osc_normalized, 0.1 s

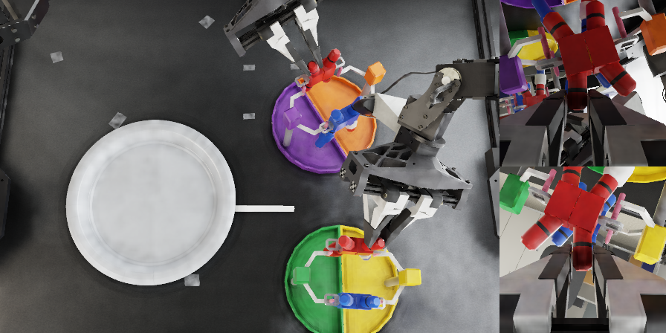R -63 -159 155, -70 28 -66, -4 -93 -36, 14. L 175 -84 158, -60 -52 -61, 46 -85 28, 14. Camera -160 2 802, 28 0 -96, 0 -100 0

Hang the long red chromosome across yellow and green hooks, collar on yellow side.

[-0.006, 0.001, 0.003, 0.000, 0.000, 0.000, 1.00, -0.006, -0.003, 0.000, 0.000, 0.000, 0.000, 1.00]
